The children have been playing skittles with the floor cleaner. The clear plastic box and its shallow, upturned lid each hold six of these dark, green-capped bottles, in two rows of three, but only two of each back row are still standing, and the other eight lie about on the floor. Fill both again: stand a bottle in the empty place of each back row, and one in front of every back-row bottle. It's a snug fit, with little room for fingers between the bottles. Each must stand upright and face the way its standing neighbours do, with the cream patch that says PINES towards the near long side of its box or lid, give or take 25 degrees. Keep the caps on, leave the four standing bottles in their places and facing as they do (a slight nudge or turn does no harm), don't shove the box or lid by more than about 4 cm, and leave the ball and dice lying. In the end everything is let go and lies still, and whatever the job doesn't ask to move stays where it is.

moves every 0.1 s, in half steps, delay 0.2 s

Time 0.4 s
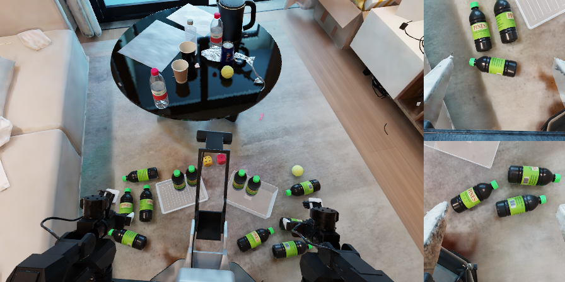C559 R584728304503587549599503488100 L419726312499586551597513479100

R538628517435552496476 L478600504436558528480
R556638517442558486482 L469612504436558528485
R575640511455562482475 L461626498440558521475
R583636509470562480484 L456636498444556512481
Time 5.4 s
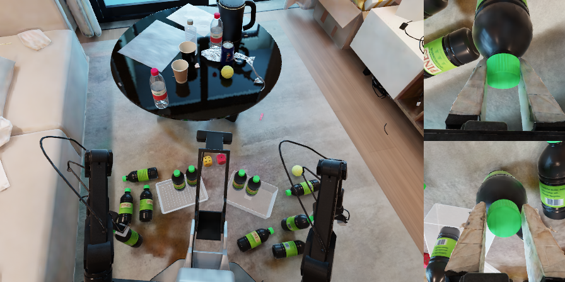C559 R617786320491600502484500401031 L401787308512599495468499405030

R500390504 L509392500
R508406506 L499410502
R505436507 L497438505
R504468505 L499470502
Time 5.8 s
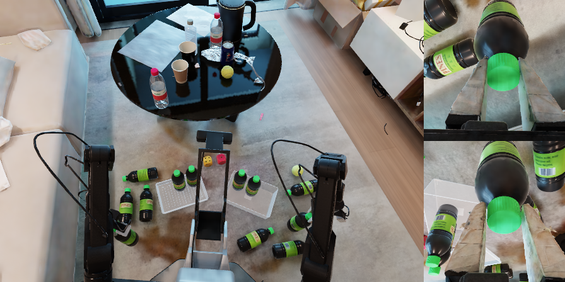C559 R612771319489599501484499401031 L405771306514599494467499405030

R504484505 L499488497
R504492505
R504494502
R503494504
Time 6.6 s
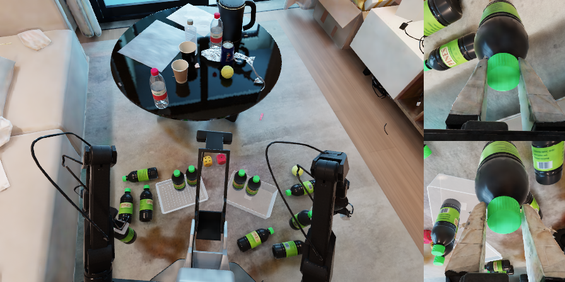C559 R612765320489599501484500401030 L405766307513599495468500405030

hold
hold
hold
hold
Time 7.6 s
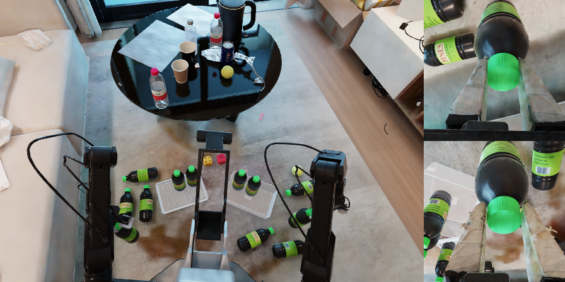C559 R609764322491600501507502400030 L409765309513599494488496401030

R413490539507416499490 L591506569497440501490
R410492544509414500490 L593504568497440501490
R407494547509414500490 L596504567500440500490
R405494546506414501490 L596504567500440500490
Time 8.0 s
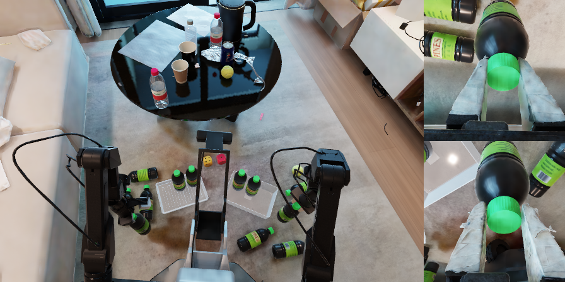C559 R594762329493600501563505422030 L423767319510599495535492407030

R402496547506414501490 L596506567500440500490
R399500548506414501490 L594506566499438502490
R397500548504414500490 L594506566499436502490
R394500549504414500490 L596504567500436500490
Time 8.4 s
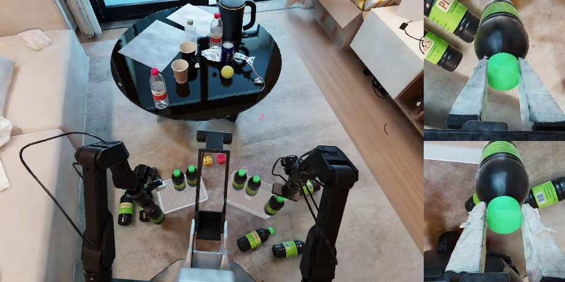C559 R577762338495600501596505474030 L440768330508600497575492435030

R391498552504414500490 L598504568502436501490
R388496553504414500490 L598504568502436501490
R391494552503420499490 L597504570502436501490
R395492552502424501490 L597502570502434501490
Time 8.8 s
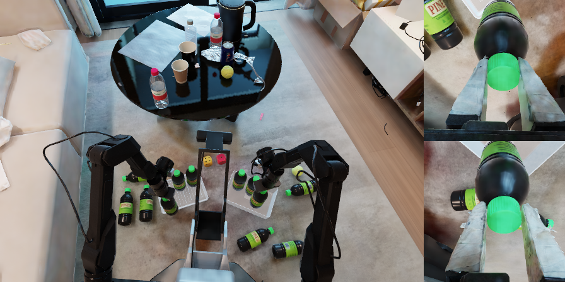C559 R559762347498600500593502536030 L456769341505600498598495480030

R403494549502432501490 L597504570504436502490
R411494547503440499490 L597504570506440501490
R438514534501458498490 L590506566506444501490
R456532520502476501490 L585504563504450500490
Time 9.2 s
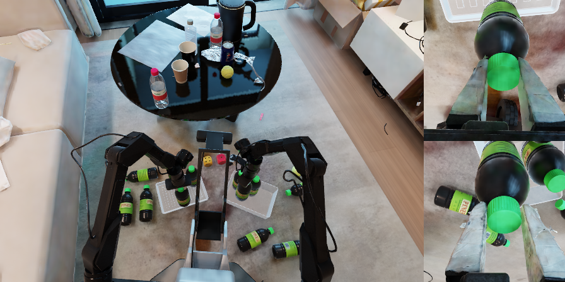C559 R542761356499600499562501578030 L472771353501600498596499528030

R481554506500488500490 L568512552504462500490
R494568499 L554520543507470499490
R499574497 L530534524505484498490
R502574496 L512544511505496498490
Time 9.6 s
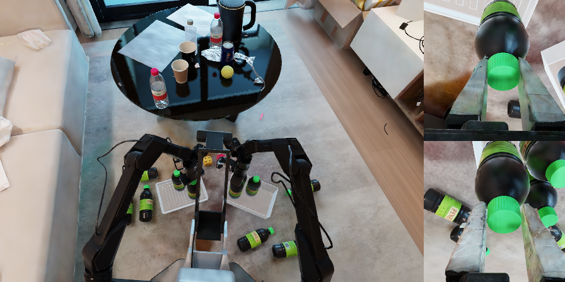C559 R535769360499600499548501588030 L484775362499600499581501558030

R498558495 L503538508
R496544495 L503526508
R496520500 L510506512
R494504504 L512494513
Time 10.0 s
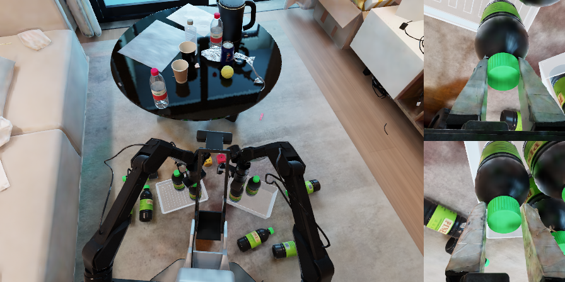C559 R537782359500600499549501587030 L485784362498600499579502561030

R492496503 L512492513
R491494504 L512492513
R492494503 L511492514
R492494503 L511492514
R492496503 L512492513
R495496502 L509492509
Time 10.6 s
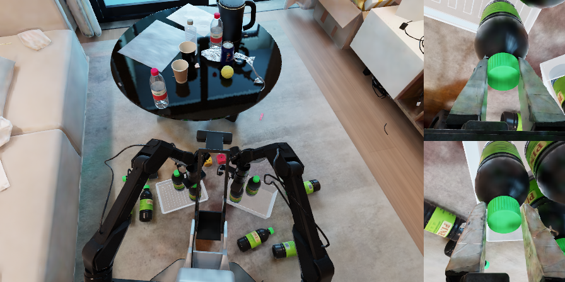C559 R537784359501600499549501587030 L485785362498600500579502561030

R496496503 L505494503
L502496501
hold
hold
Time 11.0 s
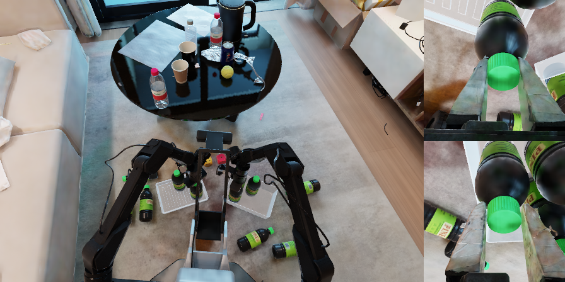C559 R536784359500600499549501587030 L486785363499600501579500562030

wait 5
R498504499 L500504500
R498506499 L503506499
R498508499 L503508499
R499510497 L501510498
R499508497500500500519 L499510497497500501519
R501506498500500500519 L497508496497500501519
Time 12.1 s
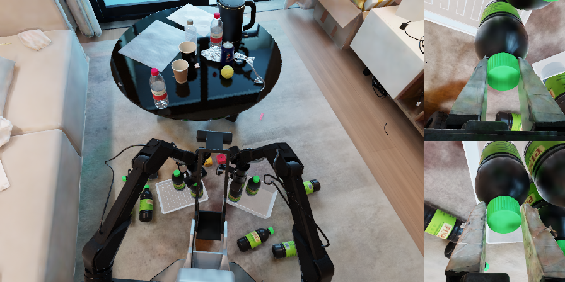C559 R536784360500600500548501587030 L487785364500600502579499562030

R502506496499500497513 L497508496499500502512
R505512489 L494516486
R504514488 L495518484
R504512488 L493518483495502504500
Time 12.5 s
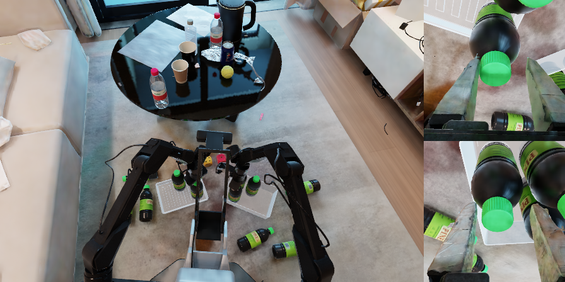C559 R535783361499600502549499587048 L487783366501600504578497563047

R505508491 L494514490
R505490496 L496494494
R503476499 L496474495
R505464498 L485458499500502500500
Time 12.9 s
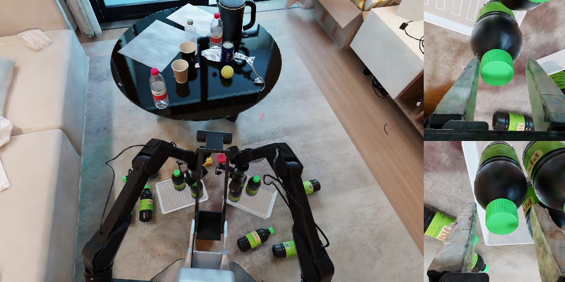C559 R535784360500600500548500587048 L487784365500600502578498562047

R505456498 L477444506501504498500
R532474485501492503500 L430458509501512498500
R555496472501486503500 L393476508501522498500
R592522461499482497500 L358508506501520503500
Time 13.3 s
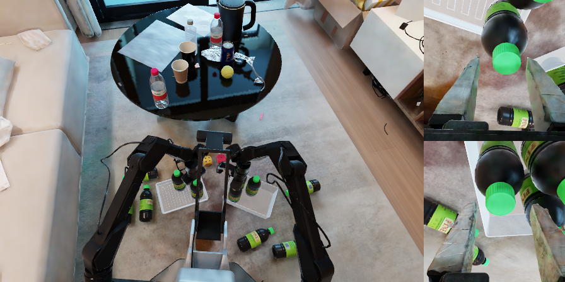C559 R537778359499600501547500588048 L484777364501600502581498559047

R610536460499476497500 L353524502501520503500
R623544470499474497500 L352540499498520504500
R625546483499474497500 L354548495497520505500
R624550503500474496500 L356554501499518506500
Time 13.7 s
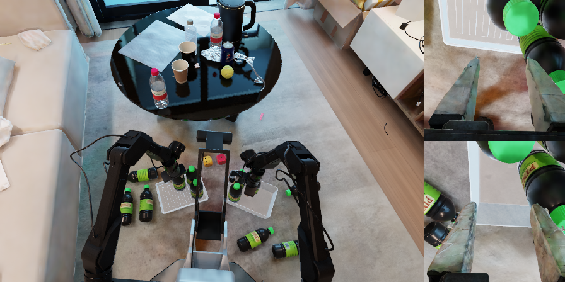C559 R553783353498600500531500595048 L459778366503600502590497543047

R622552515500472496500 L358556502500516504500
R619556522499470497500 L360560505500516504500
R619556531501470498500 L360564503497516505500
R619554536502472496500 L362566506498514504500
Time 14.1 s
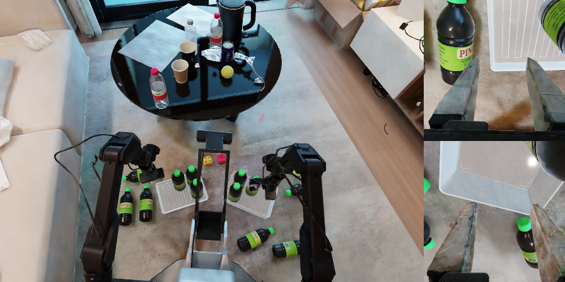C559 R575792353499600500508500600048 L433788366502600502596498528047

R619554536502472496500 L361564512501514503500
R606550534501474498500 L370560513500514504500
R596544531499476497500 L378556510500514504500
R567532523501484498500 L414540506499508502500
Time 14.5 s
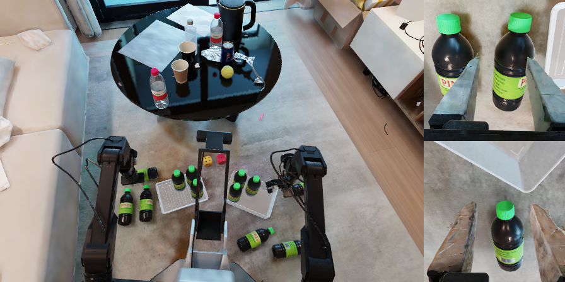C559 R597802360499600500484499599048 L408801367501600500599499514047

R544520516501490498500 L441526501499504502500
R520510506 L475512501
R506502505 L491502504
L496498503
